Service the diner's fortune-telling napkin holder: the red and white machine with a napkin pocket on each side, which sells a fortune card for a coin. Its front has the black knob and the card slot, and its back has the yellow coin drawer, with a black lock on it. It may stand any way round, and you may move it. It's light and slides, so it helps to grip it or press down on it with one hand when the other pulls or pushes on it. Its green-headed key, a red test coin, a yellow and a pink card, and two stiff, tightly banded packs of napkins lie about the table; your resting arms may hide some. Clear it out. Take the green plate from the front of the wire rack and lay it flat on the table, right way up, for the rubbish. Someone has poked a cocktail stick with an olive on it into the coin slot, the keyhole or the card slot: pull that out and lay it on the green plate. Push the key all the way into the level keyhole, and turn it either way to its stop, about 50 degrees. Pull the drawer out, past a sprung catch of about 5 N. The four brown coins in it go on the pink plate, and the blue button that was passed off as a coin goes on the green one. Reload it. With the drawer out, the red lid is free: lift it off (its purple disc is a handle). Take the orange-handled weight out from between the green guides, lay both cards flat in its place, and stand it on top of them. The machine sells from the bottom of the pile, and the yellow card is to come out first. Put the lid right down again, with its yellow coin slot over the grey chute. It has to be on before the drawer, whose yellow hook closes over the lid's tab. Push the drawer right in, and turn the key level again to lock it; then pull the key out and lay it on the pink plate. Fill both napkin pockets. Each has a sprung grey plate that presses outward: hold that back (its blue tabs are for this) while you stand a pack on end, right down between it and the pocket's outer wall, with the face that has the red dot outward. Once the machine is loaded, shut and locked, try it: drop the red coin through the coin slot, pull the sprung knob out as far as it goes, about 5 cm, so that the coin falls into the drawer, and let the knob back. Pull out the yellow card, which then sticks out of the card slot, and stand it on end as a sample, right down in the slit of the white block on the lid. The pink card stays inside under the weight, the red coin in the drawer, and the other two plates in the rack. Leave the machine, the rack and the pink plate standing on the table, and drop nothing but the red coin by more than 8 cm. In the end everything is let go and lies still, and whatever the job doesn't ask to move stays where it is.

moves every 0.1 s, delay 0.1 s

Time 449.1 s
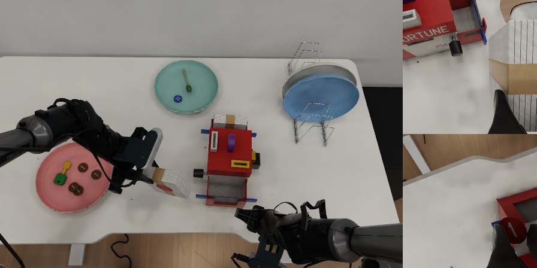C564 R538688288489594533408478531027 L479671309551585486471501404028

R493502499491514517500
R490501495489512517500
R485499493489511519500
R483497492488511520500
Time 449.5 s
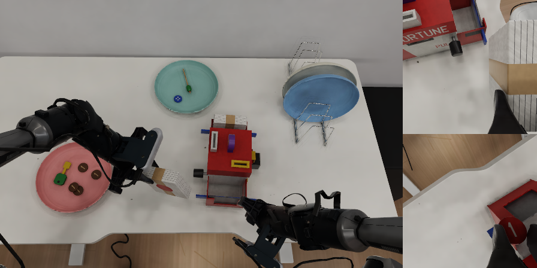C564 R534688288474593527421463549027 L479671309551585486471501404028

R483494494488511520500
R484492495488511520500
R489491497488512518500
R494491498489513518500
